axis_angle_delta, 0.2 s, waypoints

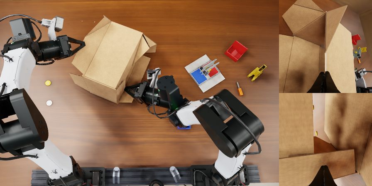R 307 68 79, 37 86 -36, -13 -33 -93, 0. L 440 223 182, 42 -78 -46, -25 -59 76, 3. Camera 32 32 908, 30 -1 -95, -2 -100 0

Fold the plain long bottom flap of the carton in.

right position: -1.0 -5.8 -2.8; rotation: -0.91 0.42 0.05 7.0
left position: -0.1 0.2 -1.1; rotation: 0.87 0.45 0.21 2.4; gripper: 0.0
